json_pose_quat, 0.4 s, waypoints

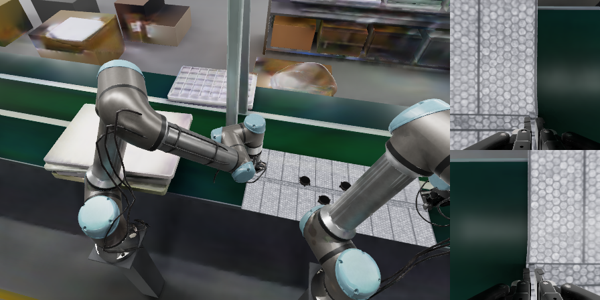R 397 -754 19, 0 0 -100, 0 100 0, 8. L 397 -36 20, 0 0 -100, 0 100 0, 8. Camera -295 -83 978, 64 14 -76, 22 -98 0
{"right": {"position": [0.397, -0.754, 0.019], "rotation": [0.000, 0.000, 1.000, -0.002], "gripper": 0.008}, "left": {"position": [0.397, -0.036, 0.020], "rotation": [0.001, -0.002, 1.000, 0.001], "gripper": 0.008}}

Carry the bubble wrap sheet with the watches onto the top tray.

{"right": {"position": [0.397, -0.749, 0.122], "gripper": 0.000}, "left": {"position": [0.397, -0.042, 0.123], "rotation": [0.002, -0.002, 1.000, 0.000], "gripper": 0.000}}
